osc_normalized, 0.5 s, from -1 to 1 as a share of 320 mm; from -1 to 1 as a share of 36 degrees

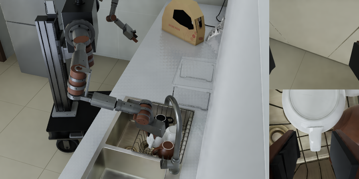R 483 -737 28, 15 23 -96, 85 -53 1, 29. L 447 551 -118, 69 0 -72, 0 -100 0, 72. Base. Head -49 40. Camera 359 -1737 1136, 3 78 -63, 100 -3 0

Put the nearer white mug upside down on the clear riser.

[-0.017, -0.026, -0.084, -0.050, 0.023, 0.038, 0.21, 0.000, 0.000, 0.000, 0.000, 0.000, 0.000, -1.00, 0.000, 0.000, 0.000, 0.000, 0.000]
